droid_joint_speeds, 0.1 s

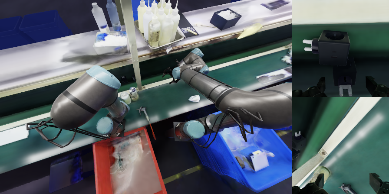R joints -72 -92 -119 -60 127 -137, 416 -144 172, -20 57 -80, -48 -77 -42, 87. L joints -31 -83 -152 -8 70 34, 388 510 88, 51 19 -84, -34 94 0, 80. Camera -67 4 873, 41 4 -91, 4 -100 -2

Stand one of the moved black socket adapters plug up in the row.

[-0.02, -0.29, -0.06, 0.12, 0.35, 0.18, 0.00, 0.00, 0.00, 0.00, 0.00, 0.00, 0.00, 0.08]
